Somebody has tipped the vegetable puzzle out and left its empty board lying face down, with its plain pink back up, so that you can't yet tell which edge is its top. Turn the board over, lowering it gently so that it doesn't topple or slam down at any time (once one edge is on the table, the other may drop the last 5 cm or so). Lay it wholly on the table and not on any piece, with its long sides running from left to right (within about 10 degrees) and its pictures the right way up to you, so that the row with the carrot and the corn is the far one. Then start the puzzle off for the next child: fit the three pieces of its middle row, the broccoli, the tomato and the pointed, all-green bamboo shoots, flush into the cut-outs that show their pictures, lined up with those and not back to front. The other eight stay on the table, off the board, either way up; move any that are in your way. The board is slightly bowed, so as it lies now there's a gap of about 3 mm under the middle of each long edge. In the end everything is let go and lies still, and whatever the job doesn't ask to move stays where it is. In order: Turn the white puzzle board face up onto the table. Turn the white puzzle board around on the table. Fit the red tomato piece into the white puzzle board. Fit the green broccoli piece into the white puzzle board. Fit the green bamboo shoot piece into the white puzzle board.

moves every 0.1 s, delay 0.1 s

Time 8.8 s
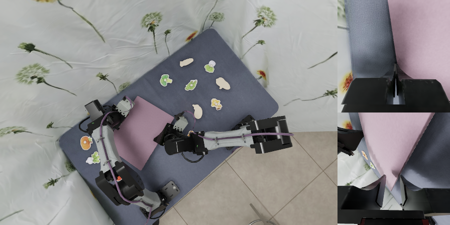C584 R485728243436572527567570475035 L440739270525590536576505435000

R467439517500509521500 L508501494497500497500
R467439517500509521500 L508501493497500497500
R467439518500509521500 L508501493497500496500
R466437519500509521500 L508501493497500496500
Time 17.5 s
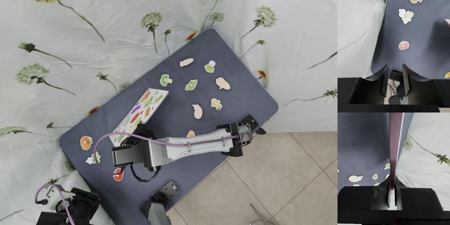C584 R470687259464586536435449556007 L427684191464591521552500586033

R499532506509519498494
R504533505509514497494
R511532498513509501494
R514534492516505504494
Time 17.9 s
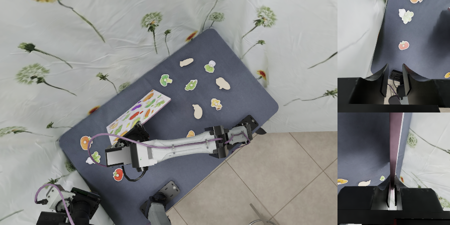C584 R467697260471584546447446566007 L427684191464591521552500586033

R517529484520502510514
R515521478518501517500
R515525478515500517511
R511524479513499518500
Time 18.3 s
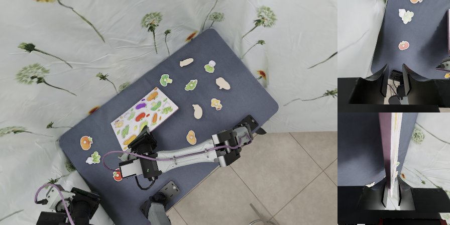C584 R474710254469574559450434556019 L427684191464591521552500586033

R505512488509499516500
R504511489505498514506
R505514488502496513507
R507512490502496510500
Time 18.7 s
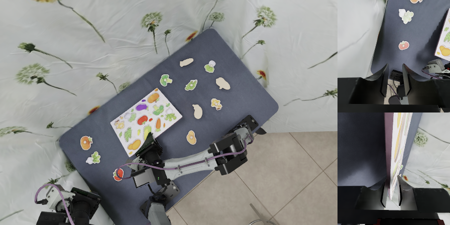C584 R477720248459567562457426551023 L427684191464591521552500586033

R508519488502496507505
R507523487502496506500
R508520490503497505500
R511521490504499503500
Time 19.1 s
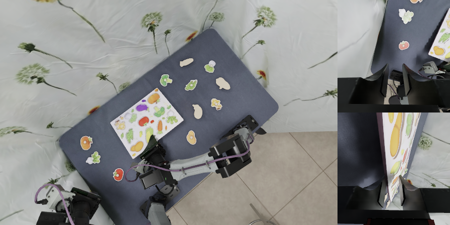C584 R480728244452565559459424551030 L427684191464591521552500586033

R513522488504500502500
R517516487505500500500
R522513488506500497500
R521503494507501496500
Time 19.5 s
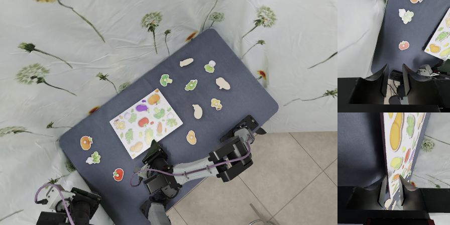C584 R480730238447564556463423553030 L427684191464591521552500585033

R521497500507501495500
R519492504508501494500
R516488504507501494500
R513487504507500496500
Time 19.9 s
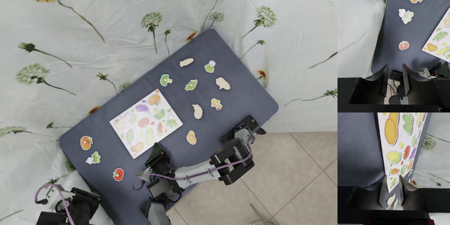C584 R483731235448564557464423553030 L427684191464591521552500585033

R510488503506500497500
R510490504506499497500
R509491504506499497500
R508491503506499497500
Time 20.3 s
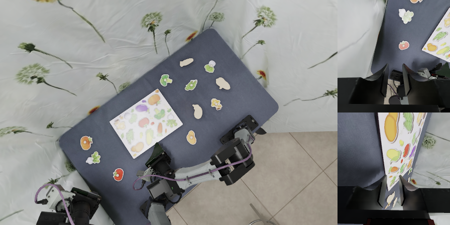C584 R484730235449564558463423553030 L427684191465591521552500585033

R508491503506499497500
R507492503505499498500
R504494503503500499500
R502497502
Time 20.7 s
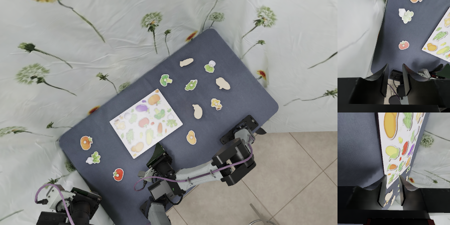C584 R486728236450563560462422550030 L427684191465591521552500585033

R502500502
hold
hold
hold
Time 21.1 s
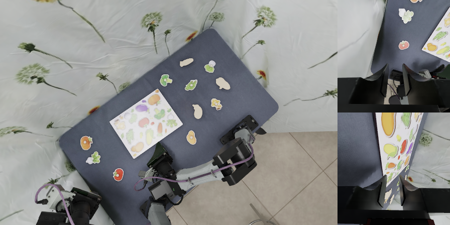C584 R486727236450562561461422548030 L428684191465591521552500585033

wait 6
R503497505
R507493510
R513485521499500499500
R518480529498501497500
R516482530497501497500
R516486532494502493500 L502502504501498499500
